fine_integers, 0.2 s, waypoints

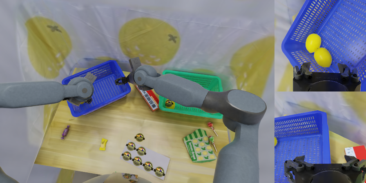R 601 100 97, 39 45 -80, 54 -82 -20, 103. L 462 319 99, 27 37 -89, -29 -85 -45, 74. Camera 131 -36 863, 46 5 -88, 11 -99 0
60150,9971,9693,-25996,-6836,-7389,10320,46172,31856,9879,-26496,4872,-2865,7382

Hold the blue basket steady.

60220,10003,9768,-25995,-6873,-7412,10320,46195,31865,9910,-26493,4870,-2872,7322
